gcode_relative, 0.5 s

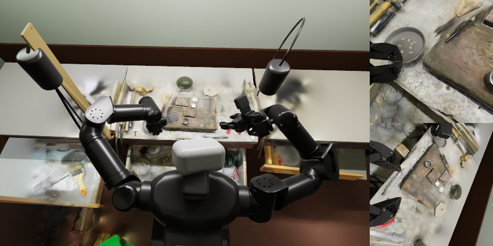R 415 -156 240, 53 38 -76, 59 -81 1, 58. L 446 245 33, 32 19 -93, -80 -47 -38, 4. Camera -132 16 1151, 50 3 -87, 5 -100 -1

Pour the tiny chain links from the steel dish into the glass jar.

T1 G91 G1 X0.0 Y0.0 Z0.0 A0.0 B0.0 C0.0 S59.6
T2 G91 G1 X6.9 Y-75.7 Z55.9 A-4.2 B2.5 C2.1 S0.0
